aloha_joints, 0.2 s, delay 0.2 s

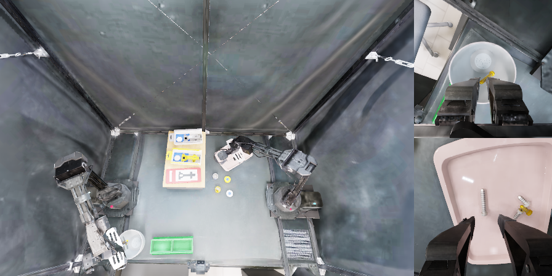R joints -42 14 19 0 57 -69, 254 -192 42, -1 -1 -100, 90 44 -2, 27. L joints -62 -16 35 1 71 86, -228 348 144, 0 -1 -100, 86 51 -1, 8. Camera -164 1 1135, 44 -2 -90, 1 -100 3
[-1.074, -0.277, 0.610, 0.010, 1.232, 1.502, 0.13, -0.725, 0.240, 0.334, 0.001, 0.992, -1.197, 0.44]

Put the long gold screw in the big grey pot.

[-1.080, -0.202, 0.713, 0.013, 1.077, 1.507, 0.00, -0.725, 0.240, 0.334, 0.002, 0.992, -1.197, 0.45]
